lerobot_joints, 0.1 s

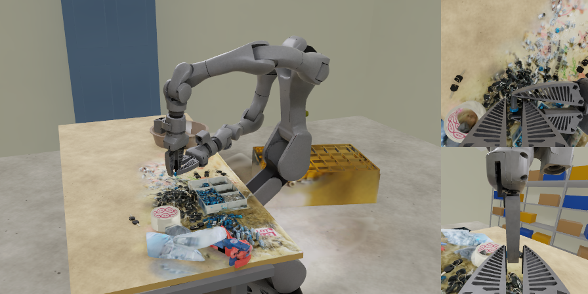R joints -79 -14 -44 -105 7 -18 -10, 593 163 144, 82 55 -12, 57 -81 13, 32. L joints -28 23 131 -66 -77 54 -47, 601 170 143, 3 -15 -99, -82 -57 6, 29. Camera 960 1686 808, -32 -88 -34, -94 34 0
{"right_j1.pos": -79.1, "right_j2.pos": -13.9, "right_j3.pos": -43.5, "right_j4.pos": -105.5, "right_j5.pos": 7.2, "right_j6.pos": -17.8, "right_j7.pos": -10.1, "right_grip.pos": 27, "left_j1.pos": -27.7, "left_j2.pos": 23.5, "left_j3.pos": 131.1, "left_j4.pos": -66.1, "left_j5.pos": -76.9, "left_j6.pos": 53.8, "left_j7.pos": -46.7, "left_grip.pos": 24}

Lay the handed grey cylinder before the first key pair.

{"right_j1.pos": -79.1, "right_j2.pos": -13.9, "right_j3.pos": -43.5, "right_j4.pos": -105.5, "right_j5.pos": 7.2, "right_j6.pos": -17.8, "right_j7.pos": -10.1, "right_grip.pos": 21, "left_j1.pos": -27.6, "left_j2.pos": 23.6, "left_j3.pos": 131.0, "left_j4.pos": -66.2, "left_j5.pos": -76.9, "left_j6.pos": 53.3, "left_j7.pos": -46.5, "left_grip.pos": 25}
